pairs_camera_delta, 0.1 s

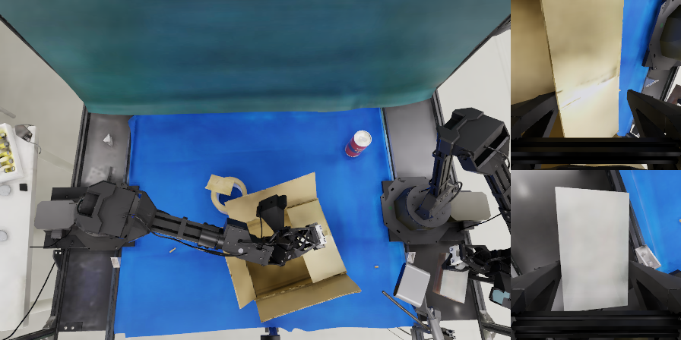R 538 270 861, -29 49 82, -93 -36 -11, 63. L 142 179 849, 59 2 81, 75 -39 -54, 64. Camera 1006, 0 -27 -96

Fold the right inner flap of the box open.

R: position x=+3 y=+1 z=-4 rotation rx=-0.6 ry=+0.0 rz=-0.8 grip=-41 | L: position x=+14 y=-18 z=-43 rotation rx=+0.6 ry=+5.0 rz=-1.9 grip=+1
